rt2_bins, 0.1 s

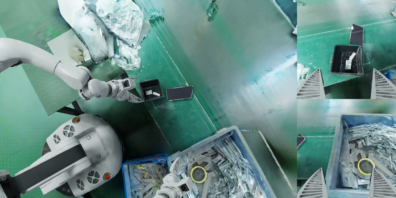R 630 -368 205, 57 0 -82, -1 -100 -1, 118. L 641 103 135, 54 -14 -83, -26 -96 0, 119. Camera 570 -110 1247, 8 13 -99, 86 -51 1

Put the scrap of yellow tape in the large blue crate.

0 127 129 128 128 128 128 0 128 128 128 128 128 128 0
